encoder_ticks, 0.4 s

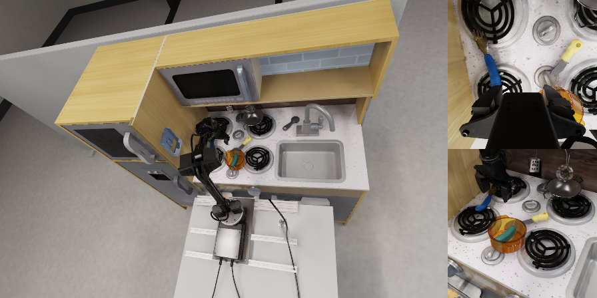R joints 17 5 25 3 53 18, 291 90 165, 11 5 -99, -5 -100 -6, 56. Camera -198 -251 988, 45 32 -83, 16 -95 -28
2244,2109,2332,2079,2655,2254,56

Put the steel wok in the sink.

2243,2172,2273,1967,2645,2268,56
